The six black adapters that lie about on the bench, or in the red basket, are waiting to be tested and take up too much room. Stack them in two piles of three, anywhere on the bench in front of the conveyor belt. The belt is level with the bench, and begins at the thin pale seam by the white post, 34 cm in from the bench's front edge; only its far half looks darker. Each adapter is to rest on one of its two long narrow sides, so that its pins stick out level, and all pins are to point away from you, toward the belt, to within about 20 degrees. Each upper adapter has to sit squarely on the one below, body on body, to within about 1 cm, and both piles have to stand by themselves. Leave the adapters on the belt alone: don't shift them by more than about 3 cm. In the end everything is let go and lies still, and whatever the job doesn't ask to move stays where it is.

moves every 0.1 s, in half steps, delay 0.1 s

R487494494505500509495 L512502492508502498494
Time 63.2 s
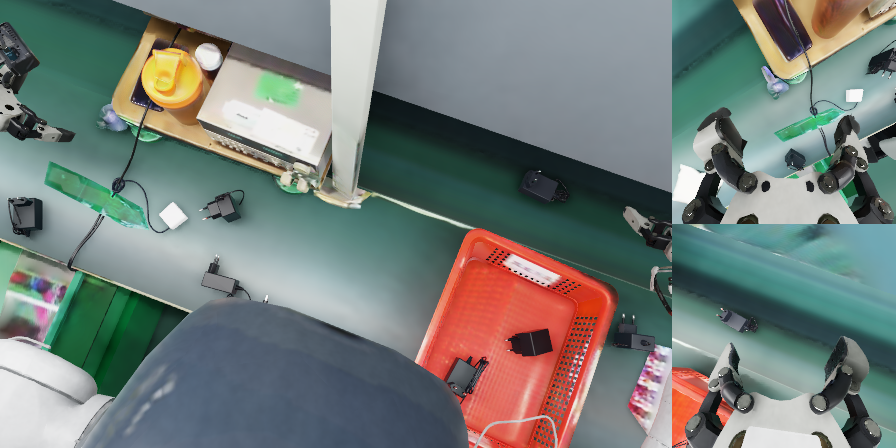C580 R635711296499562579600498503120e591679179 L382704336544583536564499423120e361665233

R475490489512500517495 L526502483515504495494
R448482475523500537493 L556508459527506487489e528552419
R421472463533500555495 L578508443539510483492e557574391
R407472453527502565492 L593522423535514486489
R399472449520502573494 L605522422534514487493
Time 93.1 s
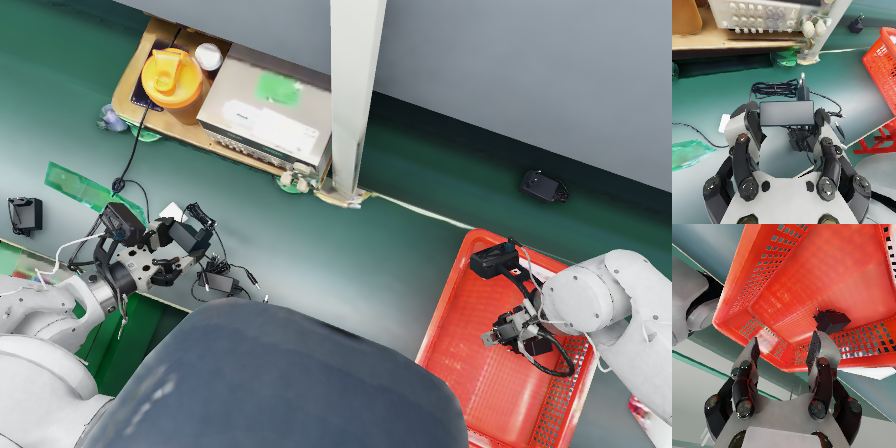C580 R569717241492597476582520554067e604614196 L425723283555554564582480446065e357622256

R543526484504418480500 L365536485496460546490
R543526484505418482500 L400548484496470533490e493520492
R541526484507418483500 L432560491499480523490e481546473
R539526483510420492500e520528445 L465570497500488513490
R539526483511420501500e528548405 L489576499
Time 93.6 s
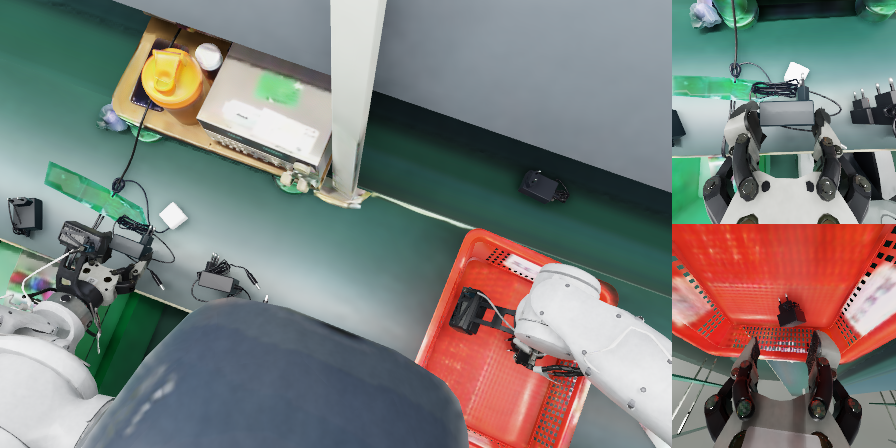C580 R581723240520597488527506596067e603614196 L406737280527565571593500464065e357624255

R533526485509436501500 L497554503
R527522485508452499500 L496532506
R518522492504472501500 L500512506
R506524494503490501500e499498498 L500502506
R508518498e497482522 L501498504
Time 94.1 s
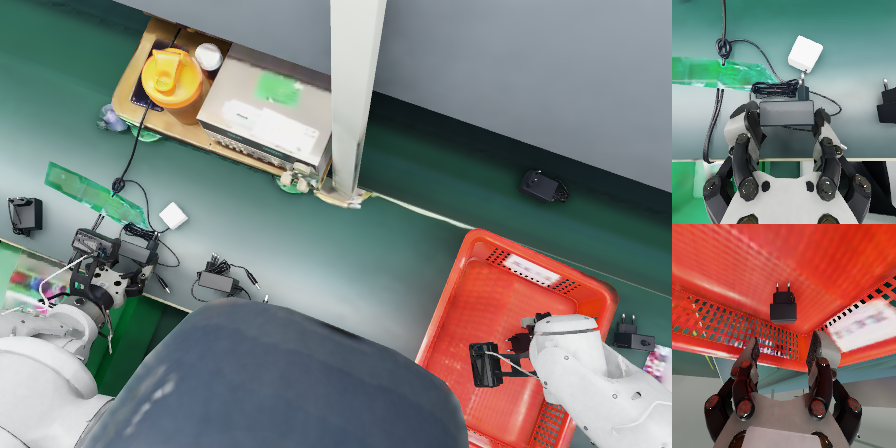C580 R587729238522598504487499599067e607622180 L405745280527565571594500465065e354633247

R507512496 L501498504
R506506500 L501498504
L501498504
L501498504
hold
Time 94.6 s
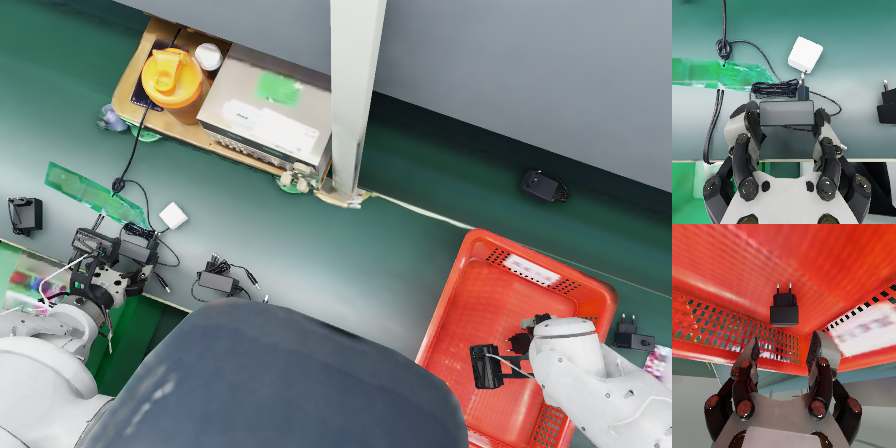C580 R588730237522597503487500599067e607620184 L405745280527565571594500465065e354633247

hold
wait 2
R504520501 L500500500500500500522
R509540501498504501500 L500500500500500500522
R512554498 L500498500500500500518
R512558498 L499498498
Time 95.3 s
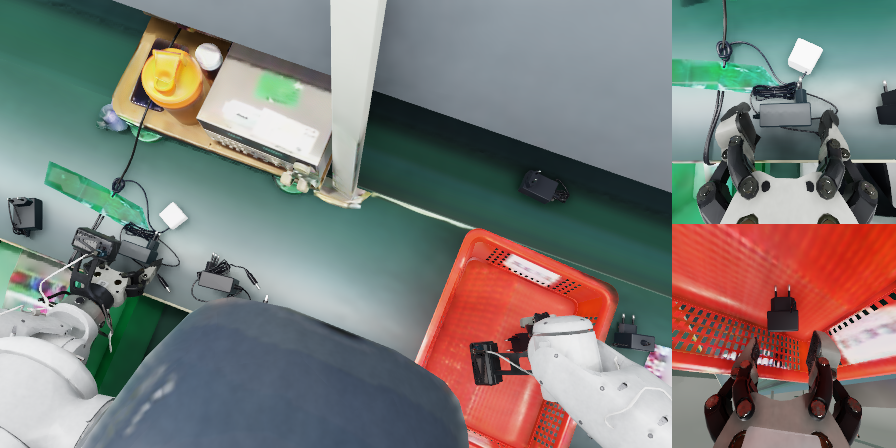C580 R590739238522598503488500599067e607622188 L405744281527565571594500465086e354632248

R509546495 L496492489
R507532496 L491484480
R502514499500502500460 L484474459
R500504500500502500460 L481464447
R501500502500500500460 L483470447
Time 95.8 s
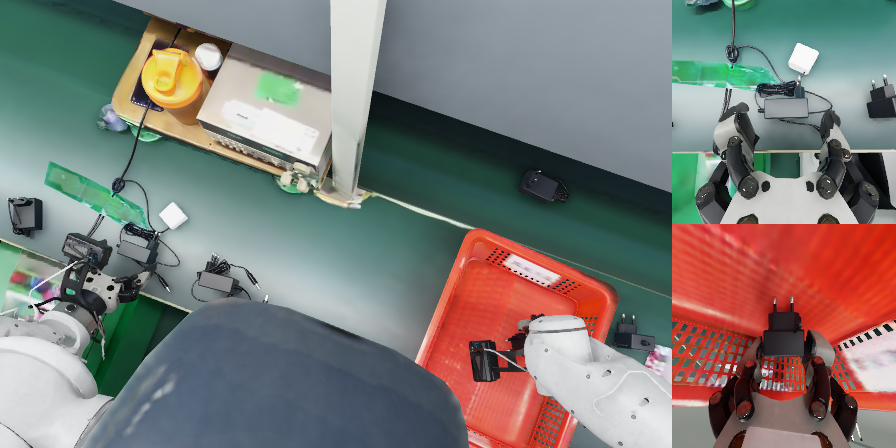C580 R591744238522598502489500599045e607624192 L403738276527563572594500465086e355629250

R501500502500500500460 L485474454
R501500502500500500460 L489488472
R500500500500500500460 L496500487
L498502494
L498502494
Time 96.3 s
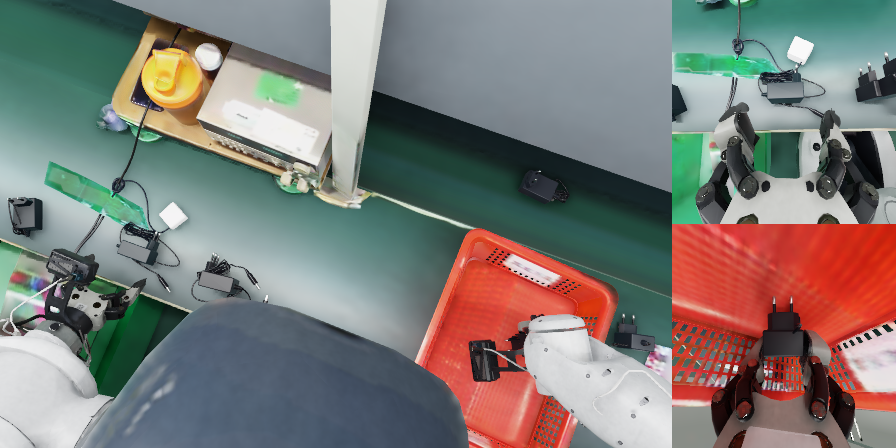C580 R591744238522598502489500599045e607624192 L402735270527564572594500465086e356626253

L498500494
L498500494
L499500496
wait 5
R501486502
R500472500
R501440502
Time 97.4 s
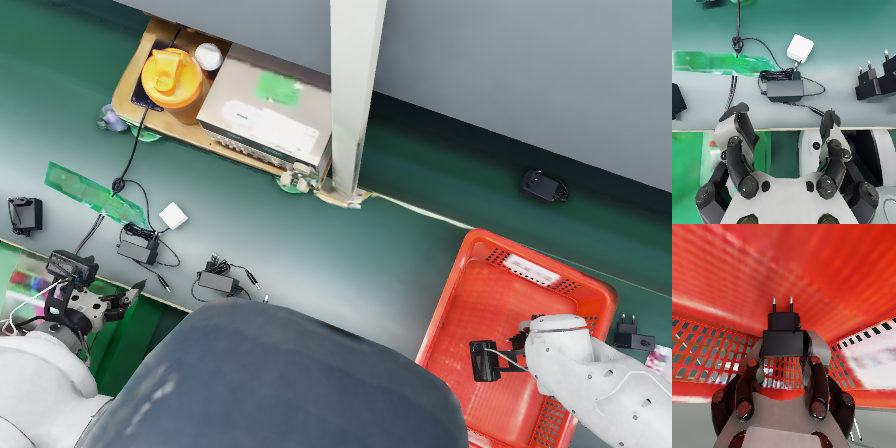C580 R591742238522598502489501599045e607623189 L401735270527565571594500465086e356626253

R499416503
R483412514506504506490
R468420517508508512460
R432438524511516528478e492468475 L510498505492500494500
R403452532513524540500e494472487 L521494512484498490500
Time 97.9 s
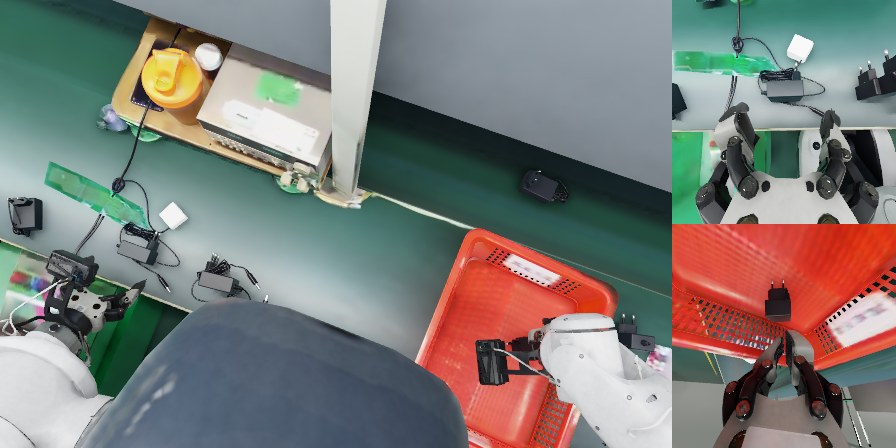C580 R582723239510599504497496600000e606620178 L402735269527567569594498465086e356625254

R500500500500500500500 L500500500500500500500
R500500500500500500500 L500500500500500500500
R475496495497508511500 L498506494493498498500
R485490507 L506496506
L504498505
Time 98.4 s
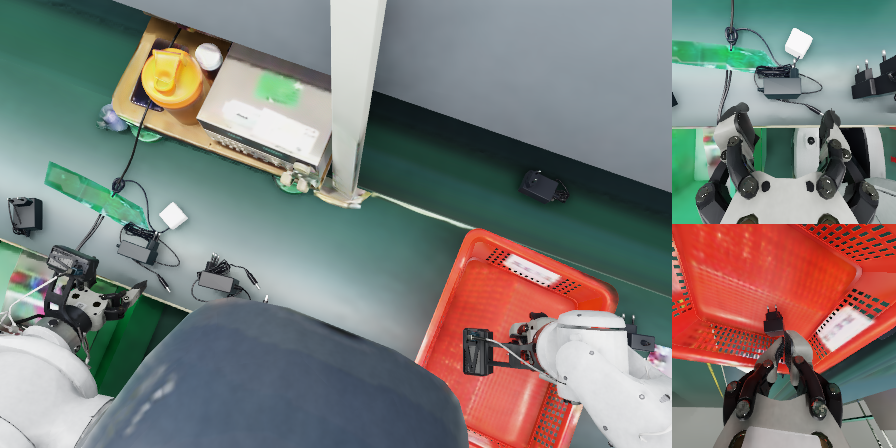C580 R577721241502600505502495600000e606617177 L402735269528569567594495466086e358623256

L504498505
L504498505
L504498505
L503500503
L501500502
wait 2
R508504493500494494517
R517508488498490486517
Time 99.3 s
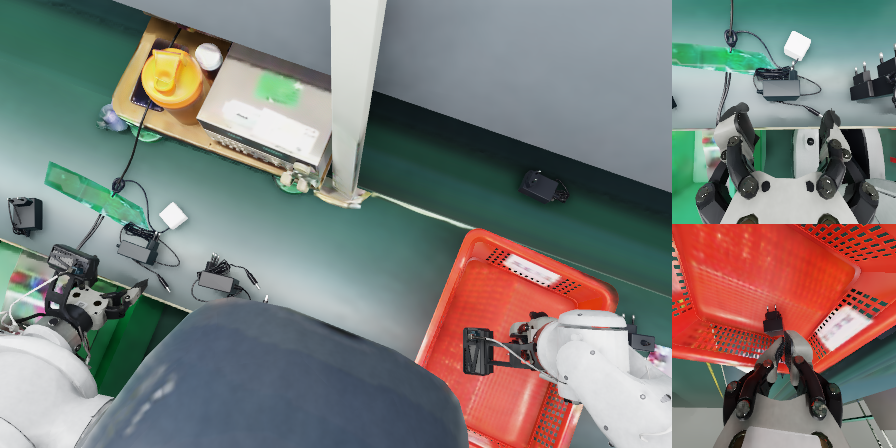C580 R578721240506600505499495600009e606616179 L403735270528569567594495466086e358623256

R526514477495482478529e494472527
R537520471494472470519e492466539
R527524474495480478527
R513528483494490489519
R506522492496496495528
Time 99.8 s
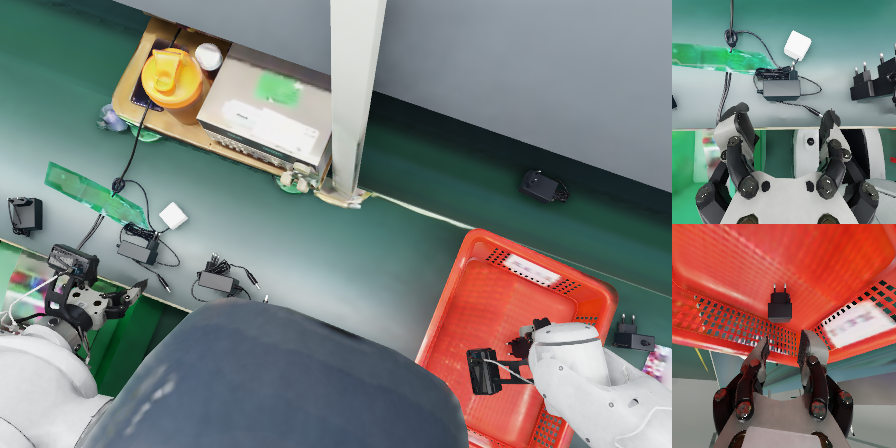C580 R585726236522598504484499599048e605612183 L403735270528569567594495466086e358623256

R503514497499498498519e495490523
R502508499500500500510e497488516
R503504497
hold
hold
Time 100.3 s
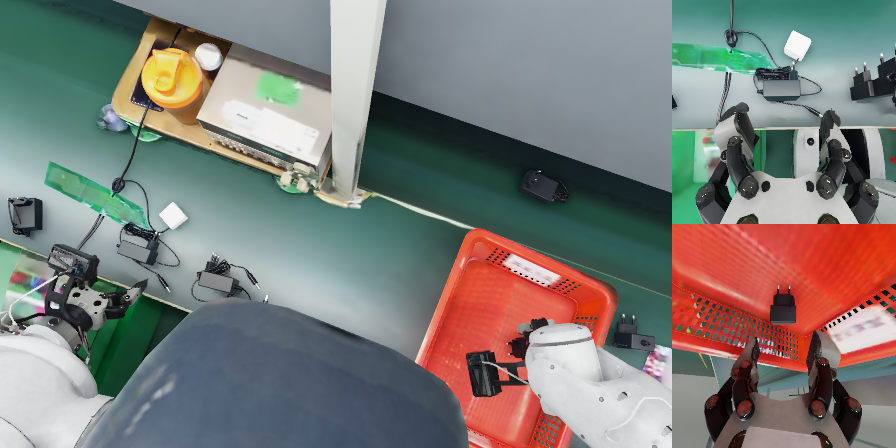C580 R585728236522597504484500599067e605613188 L403735270528569567594495466086e358623256

hold
R506524500500504500500
R515546499500508500500
R520564496498508501500
R520574496498506501500
R515558493
R508540493
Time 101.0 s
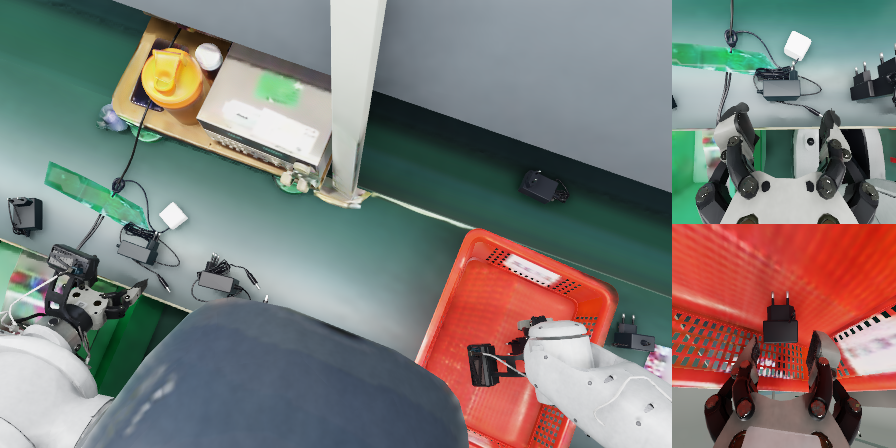C580 R590742236522597503489500599067e606618193 L403735270528569567594495466086e358623256

R503518497498500501460
R501506497500500500460
R500500500500500500460
R499500498500500500460
R499500498500500500460
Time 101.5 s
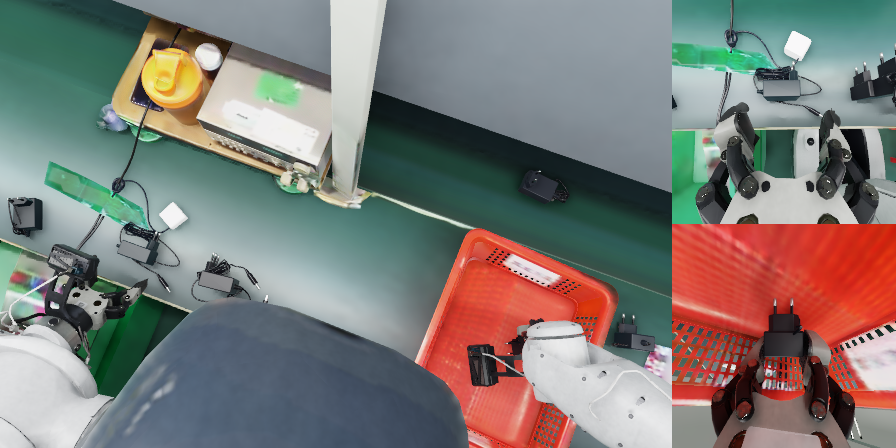C580 R590744236522597503489500599045e606620195 L403735270528569567594495466086e358623256

R499500498500500500460
R500490500
R500480500
R499460503
R497446503501502502490
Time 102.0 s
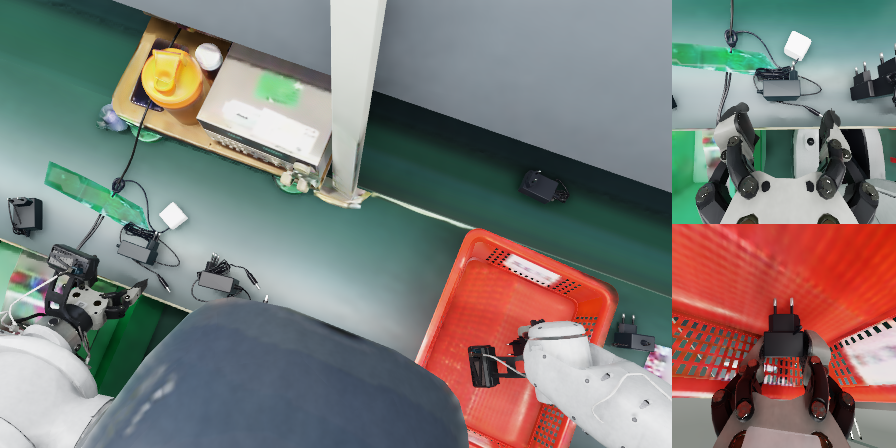C580 R590740235522597502489501599045e606619192 L403735270528569567594495466086e358623256

R475444513506508511490
R454446519509512520490
R418442527511520532490
R396436536514526542490
R383432542513530546490 L512496511492498496500
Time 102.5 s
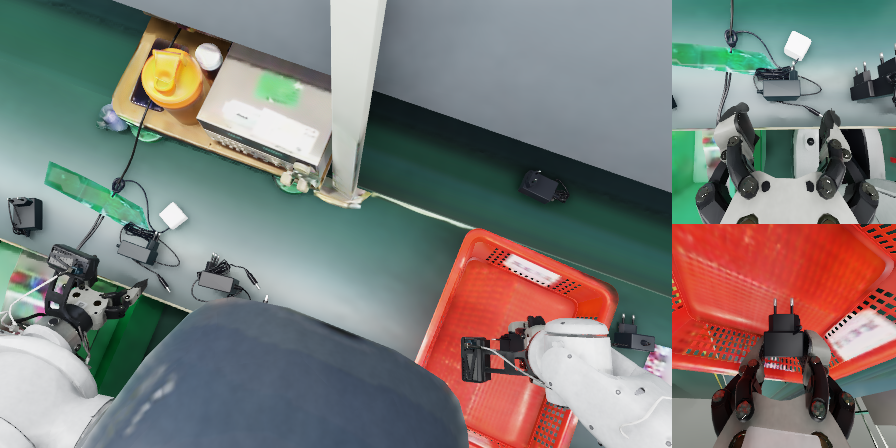C580 R570724240495600506509494599045e606615182 L403735270528569566594494466086e360619259

R383432542510534549490 L525492519485496492500
R383436542505536549490 L556480543472498484500
R383440540501538548490 L578472559458496476500
R381448535495540548490e503510522 L598452573453498473500
R380454533488542548490e504514532 L603446571449500473500
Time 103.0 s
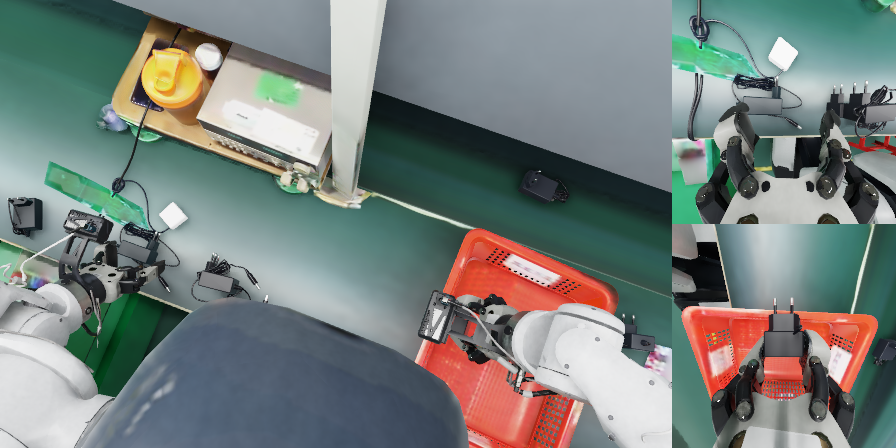C580 R542710249459590516543504590045e606616182 L416731278537583542593470479086e367606265

R380462531484542547490 L601432564450502474500
R379468529480542547490 L592426556450502476500
R380476527473542545490 L585414542447502479500
R380480527470542543490 L578406531444502483500
R379486529465542541490e488538586 L573394516443502485500
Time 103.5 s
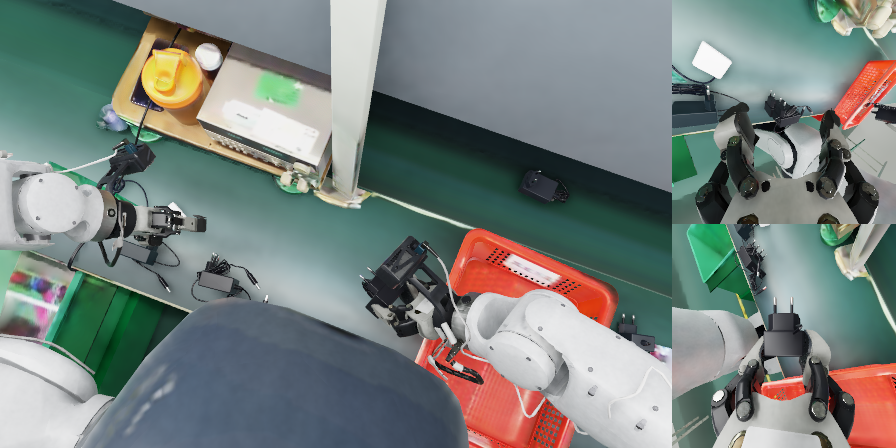C580 R507700259430567525567549556045e603620200 L441709287556582490583445510086e380588267

R378488525461542542490e484556587 L566390504439500488500
R376490526459542541490 L565396487441500492500
R378496525456538538490 L562406478443498493500
R396500522462530531490 L560450466461500496500
R416504515468524525490e469570552 L559492462477500499500
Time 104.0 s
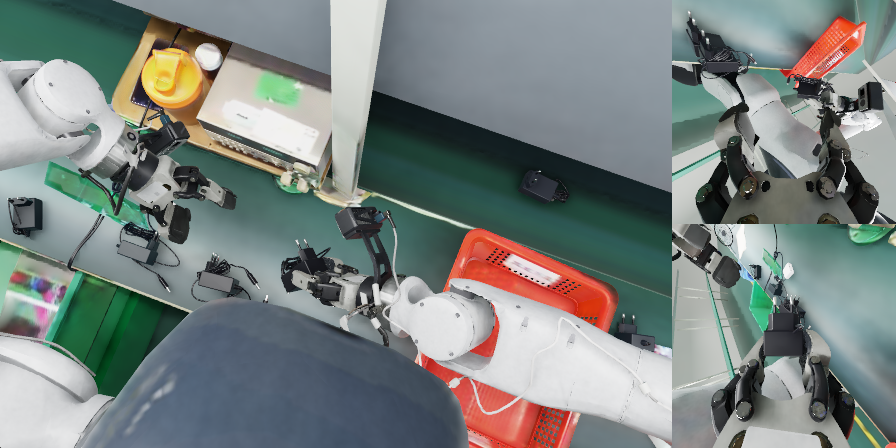C580 R481698266421553530558581511045e598630218 L457688283562566457578449536086e385587271

R450516508480512517490e480558528 L553524455485500501500
R473524502490504509490 L547542457
R490522503 L531536465
R496514499 L519522475
R498508501 L508510487
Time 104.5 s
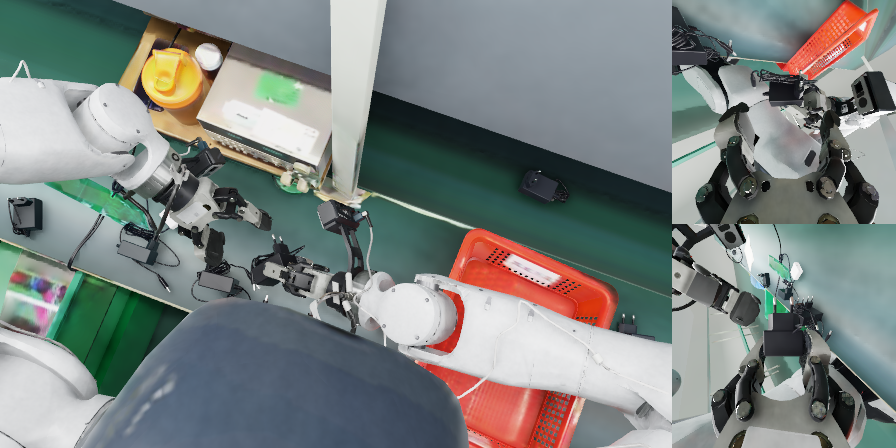C580 R474703267419550530552585499045e594639225 L467694275562563454578452539086e390591277

L503504491
L501502496
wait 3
L513514487
L526526477502502499500
L533536466
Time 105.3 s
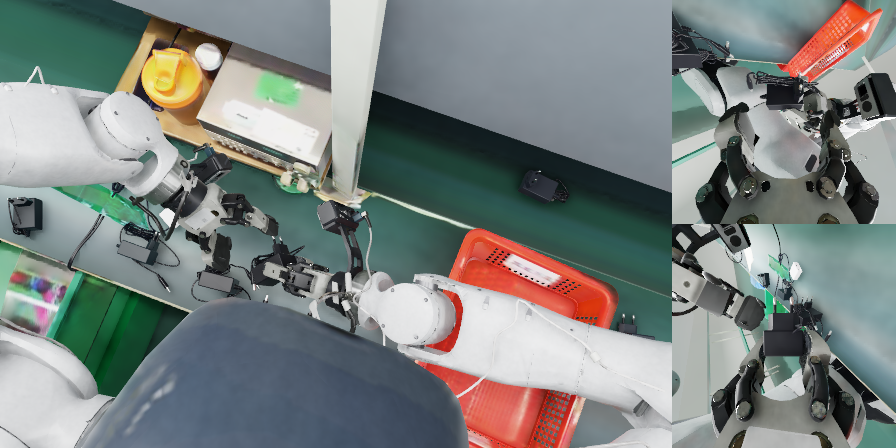C580 R474703268419550530552585499045e594640225 L471698272562564454578451538086e392593280

L536540463
L528532470
L518520479
L510510491498500501460
L503502495500500500460
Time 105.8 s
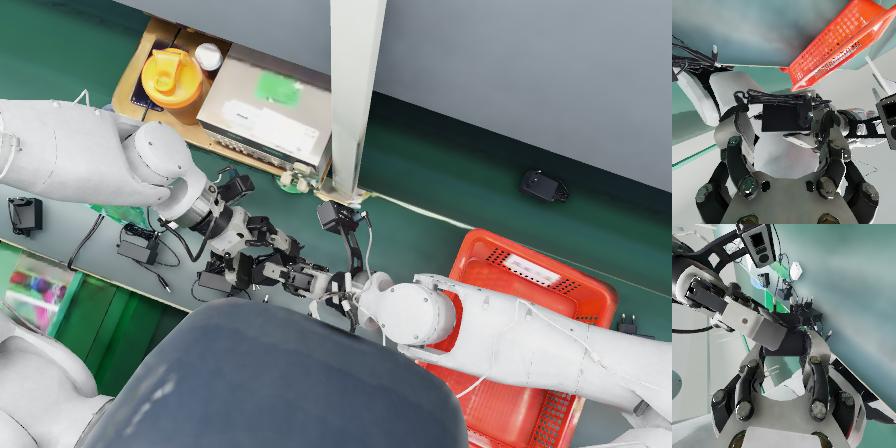C580 R474703268419550530552585499045e594640225 L476704267562563453579451538073e396597284

L499500498500500500460
L500500500500500500460
L500500500500500500460
L500498500500500500460
R500498500500500500524
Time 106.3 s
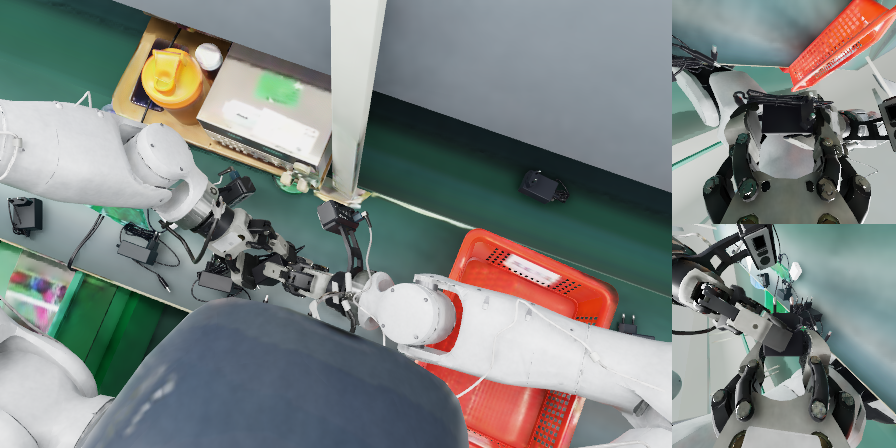C580 R474703268419550530552585499045e594640225 L476704267562564454579451538065e396597285

R502498499500500500524
R502498499500500500519
hold
R511494496
R523488493
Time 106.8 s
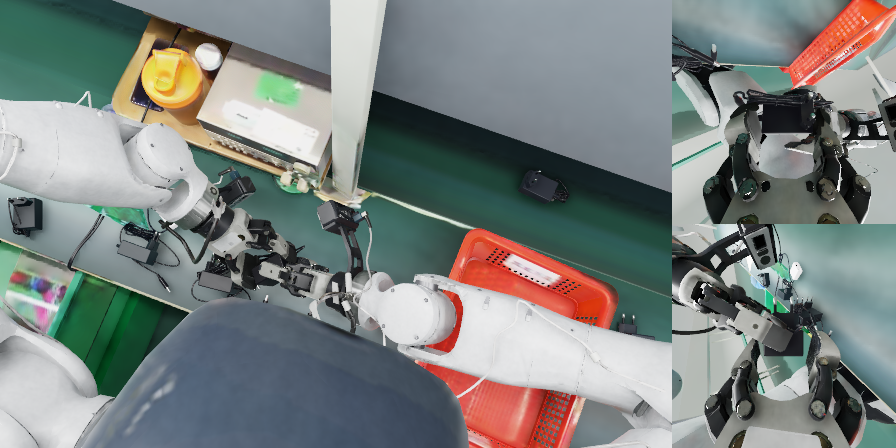C580 R474702267419550530552586499067e596638222 L476704267562564454579451538065e396597284

R548474484
R566460476
R581464478494506496500 L482506504501506504490
R588474480487510492500 L466512505502510508490
R604492483471518482500e530484400 L428526517507520516490
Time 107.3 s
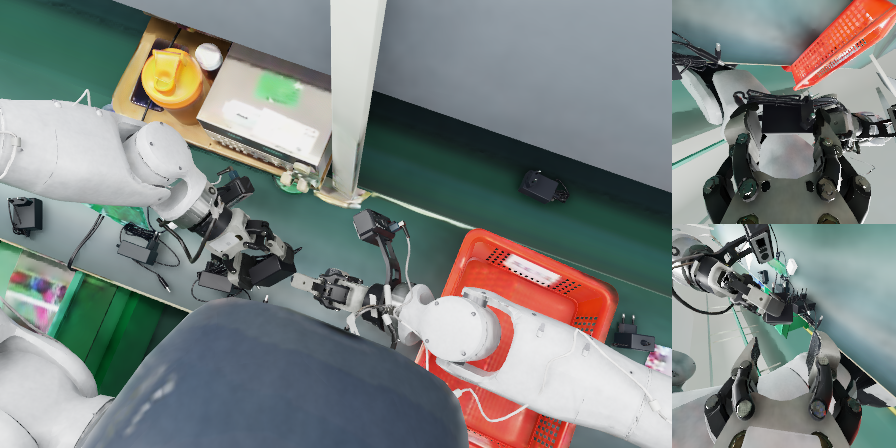C580 R494696260423557528556582488067e604632204 L471706267556566450583454532065e397596284

R616508483460526473500e521488409 L396534522509530522490
R628508486456530468485 L375542530511534528490
R635512483455530464485 L365544532512538530490
R639512488458532461491 L361544533514538529490
R639514486460534461500 L363544532514538529490
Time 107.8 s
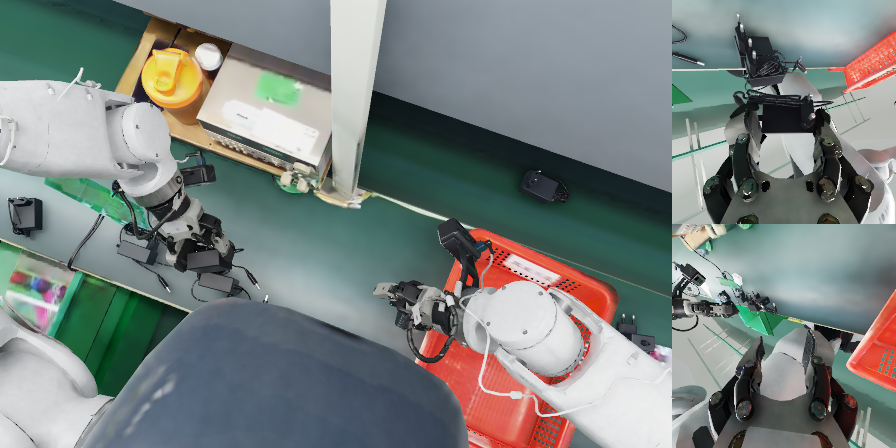C580 R525700254450585515568550446053e607625189 L441715273523580445596473500065e400594285

R638514484467534462500 L364544528512538530490
R637516482470534461500 L363544526510538530490
R648516483476534457500 L383542521508532525490
R655514485482534458500 L406542516507526521490
R649516479488536462500 L444544508504516513490
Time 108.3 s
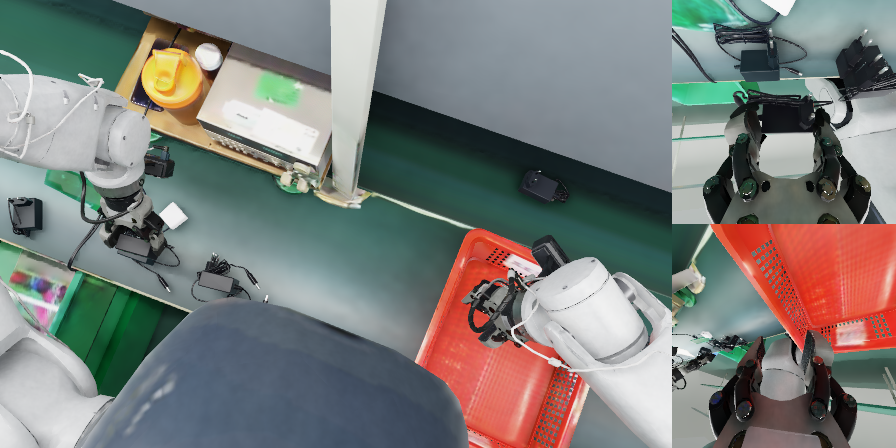C580 R561705249484599500557509418052e603608186 L409726280486587452594497467065e406597287

R648516477490536463500e473442494 L473546500500506506490e497540518
R644516476494538468500e483464487 L489536499e492534513
R646516477501540470500 L497526499
R641518475505544475500 L501514502
R637520474506548479500e492486490 L500506500
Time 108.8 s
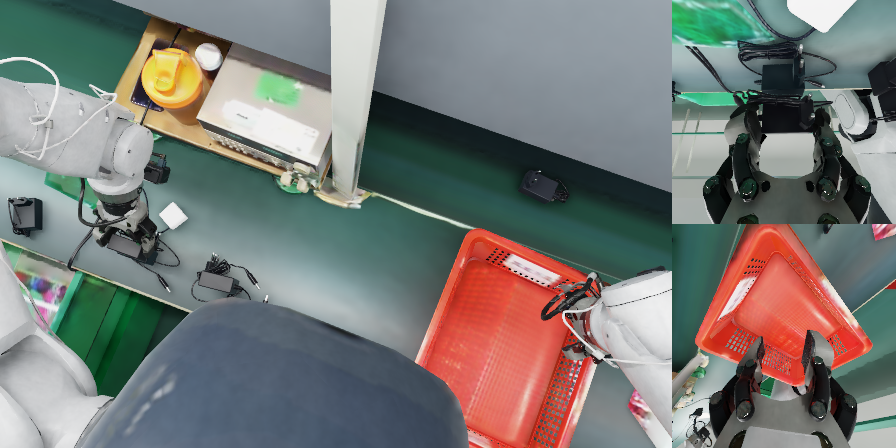C580 R601710243513599499520496402052e600600183 L406733280483586452594500465065e407603290

R635520475507548483500e488478508
R640518471505546484500
R610532477505538490500
R580548482503530495500e505514536
R546560485499516498500e504512551
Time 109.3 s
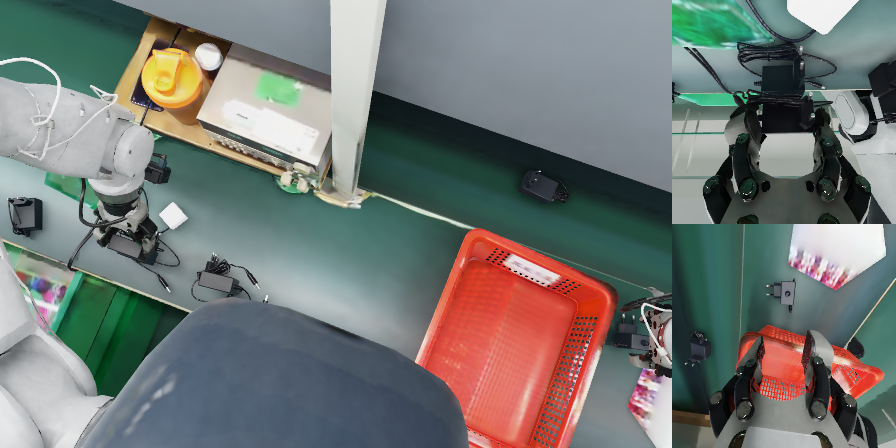C580 R626717240521598499487502401052e600601184 L406734280483586452594499465065e407603291

R531562486
R511550490
R506532494
R501514497e499502515
R499506498e496496512
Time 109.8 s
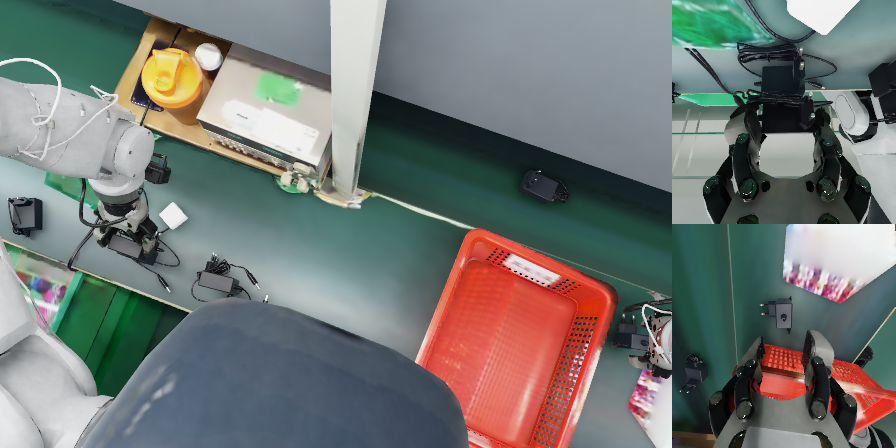C580 R631727238522597497485501401052e602605191 L406734280483586452594500465065e407603291

hold
hold
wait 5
L496502499
L491504499498502501490
L491504497
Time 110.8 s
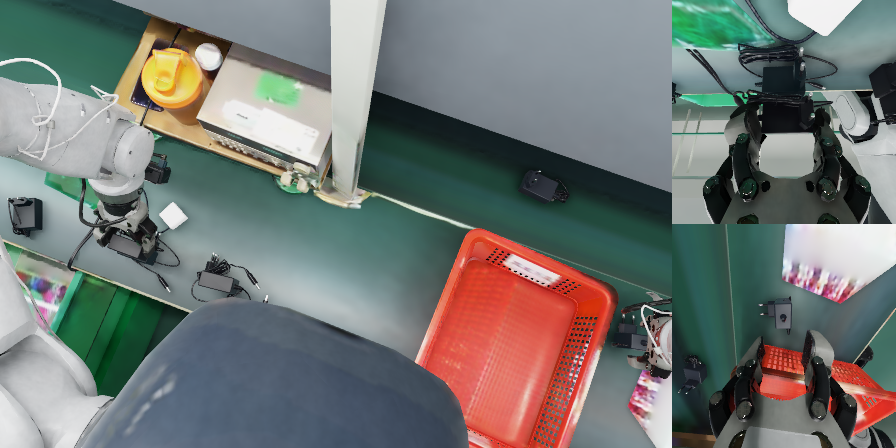C580 R631727238523597497485500401052e601604192 L405734280482586453593500464065e407604291

L494506496
L497508497
L497508499
L500508500
L502506499
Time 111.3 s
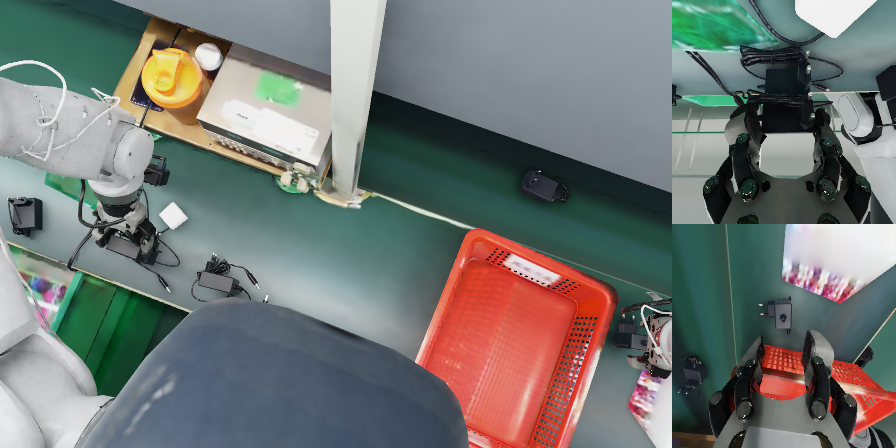C580 R631727238523597497485500401052e601604192 L404736280482586452593500464065e407605291

L501506497
L502504499
L502504499
L502504499
L500500500
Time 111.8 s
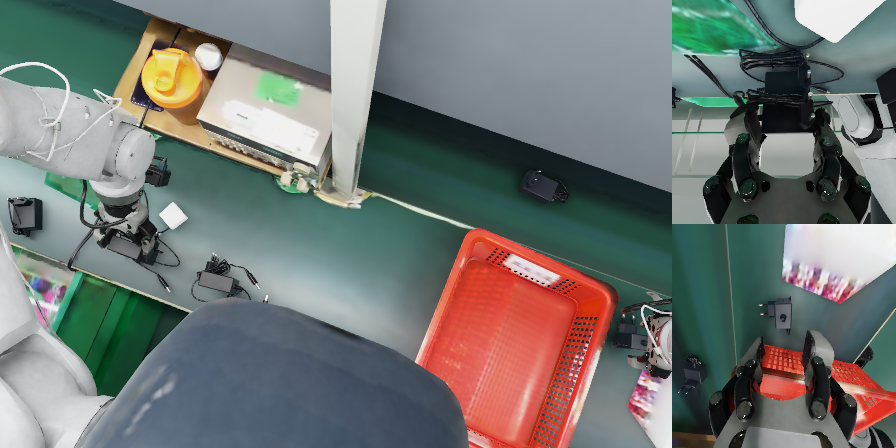C580 R631727238523597497485500401052e601604192 L404737280482586452593500464065e407606292

hold
L500498500
L500496500
hold
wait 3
R503522501 L500498500500500500522
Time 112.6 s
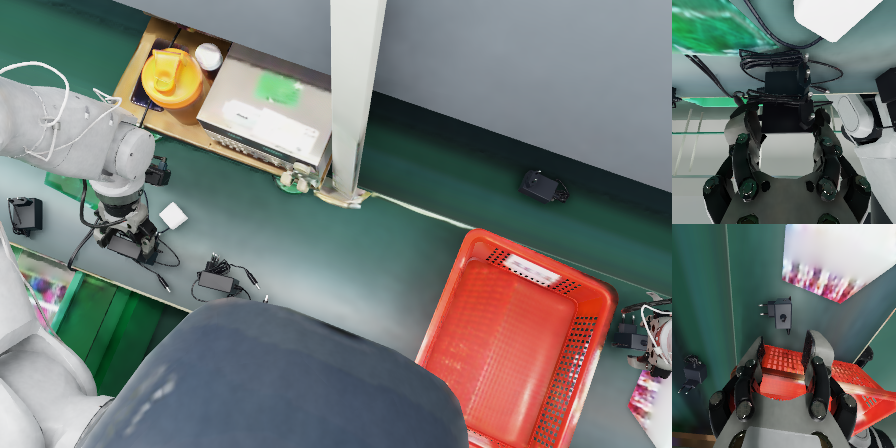C580 R631727238523597497485500401052e602606193 L404736280482586452593500464065e407606292

R504542501 L500498500500500500522
R505560496 L500500500500500500518
R507566496 L500500500
R506552494 L502488506
R504536494 L504476513
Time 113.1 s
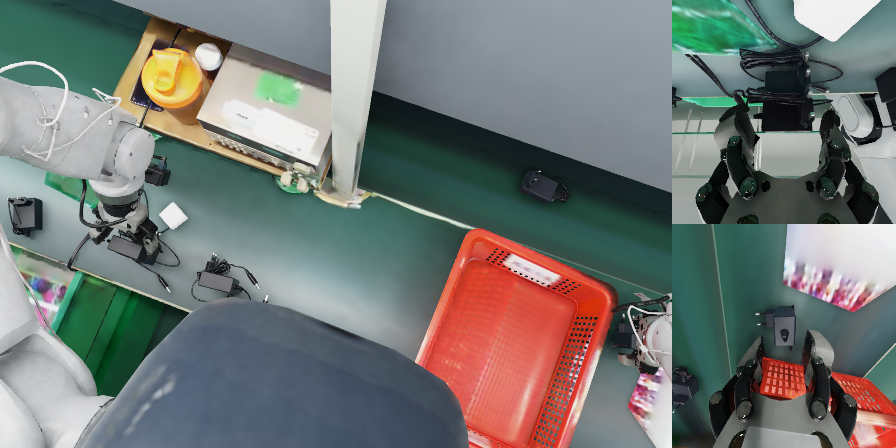C580 R633740237523597497486500401052e603612197 L405735280482586452593500464086e407604291

R502516499501498502460 L510460524
R500504500501498502460 L512448532
R500500500500500500461 L512450532
R500500500500502500471 L509458529
R500500500500500500471 L506478517
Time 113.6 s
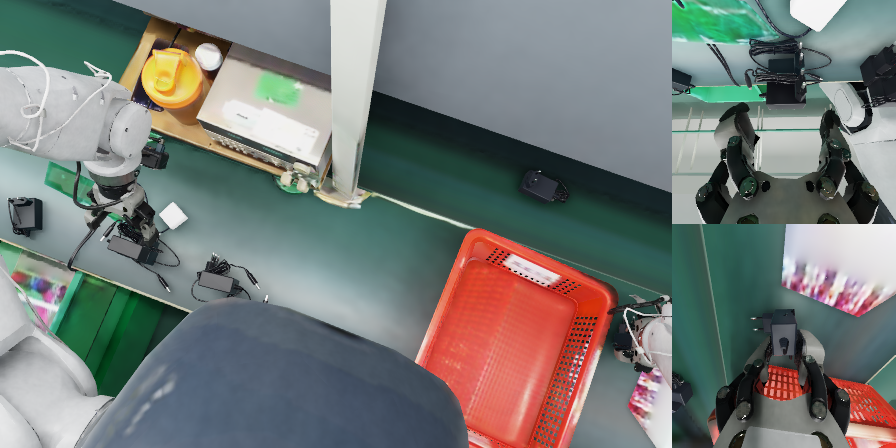C580 R633742237522597497486500401030e604614198 L407724286482586452593499464086e407598288

R500500500500500500471 L503494510
hold
hold
R500484500 L495500504506492504500
R500470500 L489502506511482507500
R501434504 L473506507523462513500
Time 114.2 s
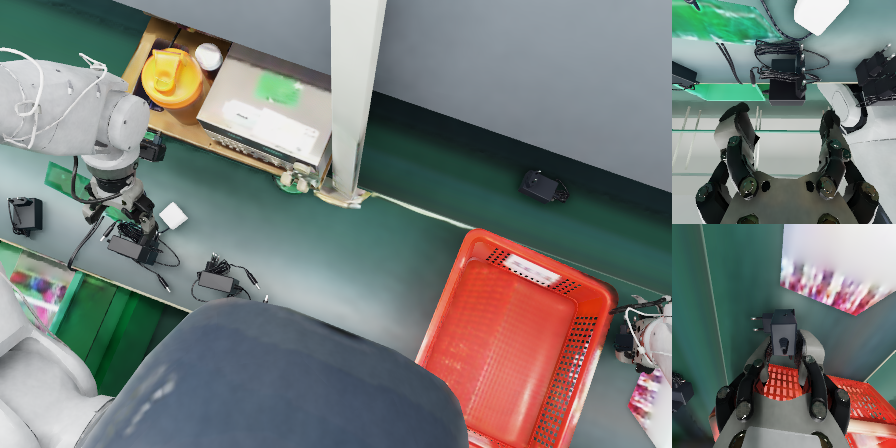C580 R633739237522597497486500401030e603611196 L406724288483587454595503470086e405596287

R501404502 L459510511533446519500
R497386509 L451510510537438524500
R489382510503496501490 L447510511538432526500
R452406514502490508490 L446510509534434527500e428502467
R423430517503484510490e455430498 L447510511533436529500e429512469
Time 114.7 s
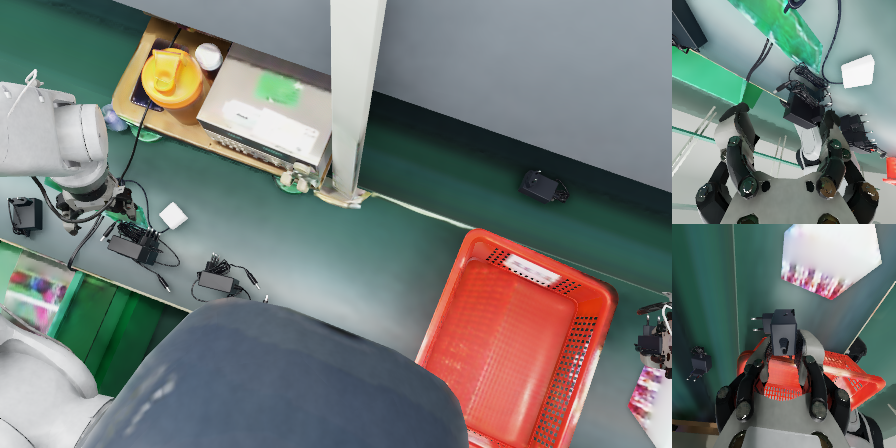C580 R625713239517598498490500400030e597596188 L392727292480596478588527538086e393594281

R384458519501480516490e456436512 L453512511535438529500
R371470517500476519490 L451512510533440531500
R357478519500476525490 L450512508530442534500e496518508
R358478521500478525490e470468518 L451512512531446536500e521520525
R358480521503480528490e469470527 L446512514532450540500
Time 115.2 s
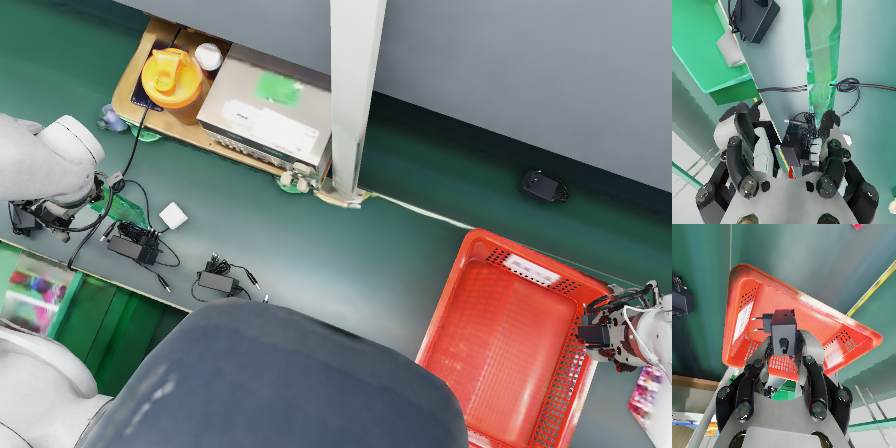C580 R594706243499600500507500400030e591587189 L379730296460591491547529583086e386599279

R358482517501480529490 L447514511532450540500
R358486517500482532490 L449514510533454542500
R357488519500484534490 L447514513533456542500
R358494517499488536490e499508540 L455514511528464535500
R354496516500492538490e501514548 L461514509524472530500
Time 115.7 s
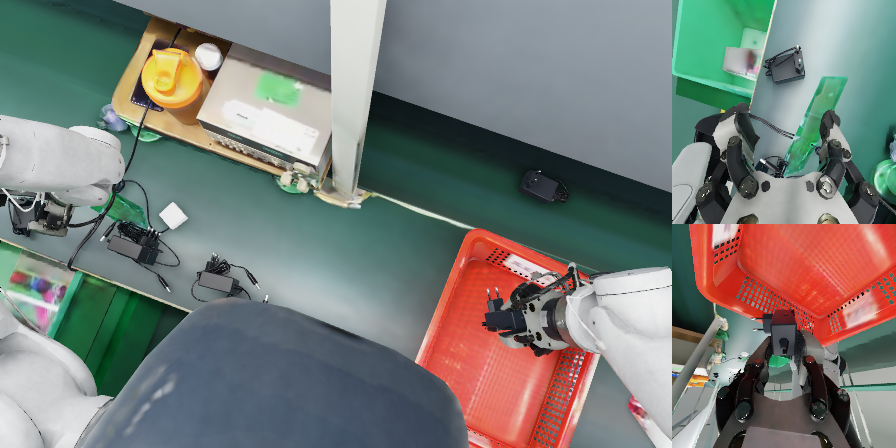C580 R553702249465594500520507402030e588587198 L364733299431572494496505600086e391610287

R358500515500494538490 L470516504514484518500e485548505
R355502514499496540490 L477520499505492509500e468540493
R355506514497498541490 L485518494503494501500
R355508514497500541490 L491512499
R355512514497506541490 L496506499
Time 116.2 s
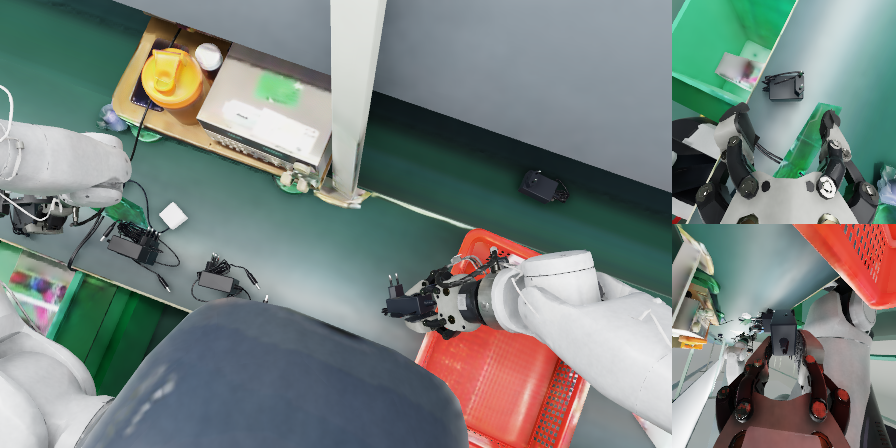C580 R519702254436577500517514402030e589596212 L360736299427568493490499599086e389617288

R354514512494508540490e507586573 Le480510492
R356516509492510540490e503600573 Le477512488
R353516514495514542490 L503504497
R354522510492518540490
R353524508490518539490
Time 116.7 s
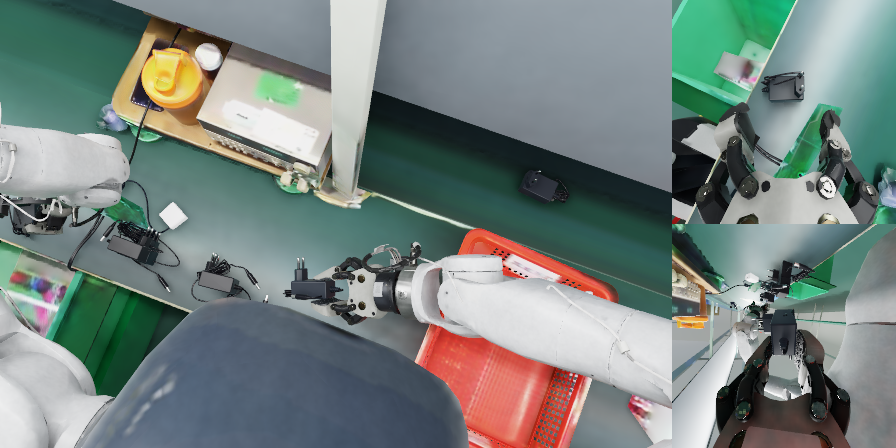C580 R479706261412546510496514401030e586623231 L359736299427568493490499599086e386618286

R353524506487522538490e459646554
R353524508487526536490e451660537 Le485508492
R375526505487522532490 Le485508492
R396526503489518525490
R437534502494512515490
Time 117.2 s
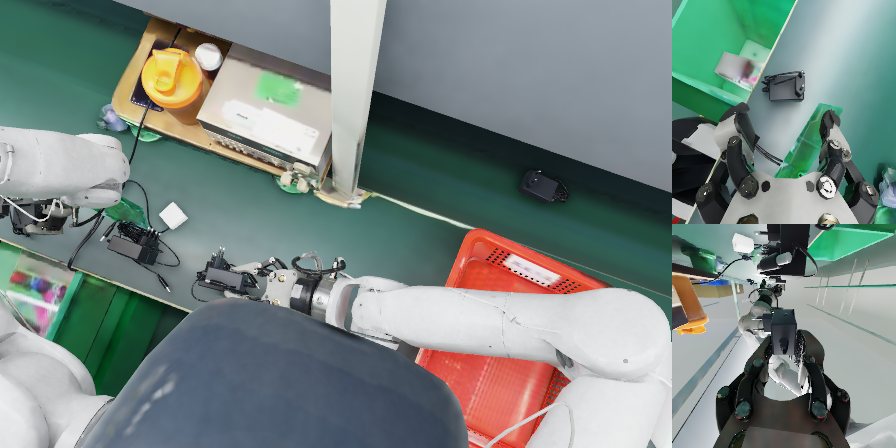C580 R450712265406525525474502403030e576650240 L359736299427568493490500599086e385619286

R467540496496504508490e477566487
R489536499e493546484
R496524499
R498510501
hold
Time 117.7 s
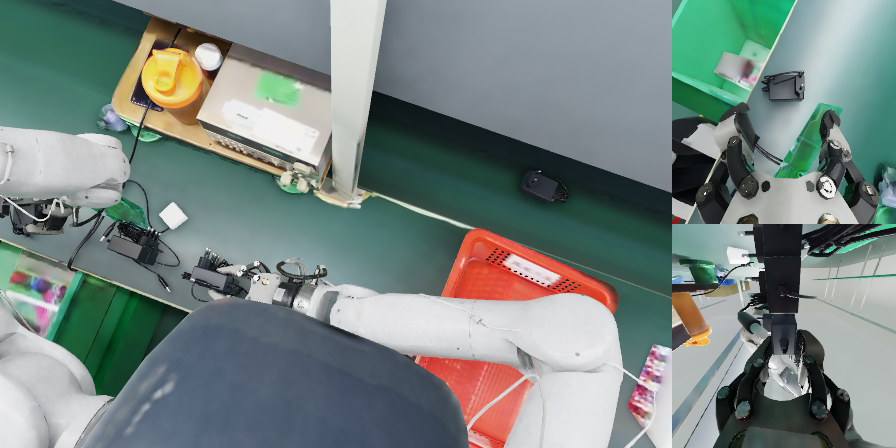C580 R446719265406522527472500404030e571662239 L360736299427568493490499599086e385619286

R497498497
R497498497
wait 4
R499504498
R501510497
R502512499
R503512501
